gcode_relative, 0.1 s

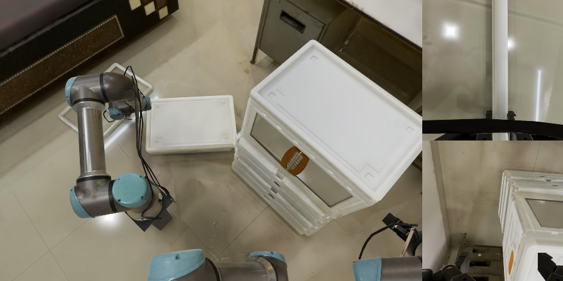R 378 -371 837, 49 -1 -87, 1 100 0, 87. L 301 932 20, -1 10 -99, -9 99 10, 21. Camera -7 -60 1572, 31 27 -91, 66 -75 0

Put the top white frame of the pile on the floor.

T2 G91 G1 X0.0 Y0.0 Z0.0 A0.0 B0.0 C0.0 S5.1
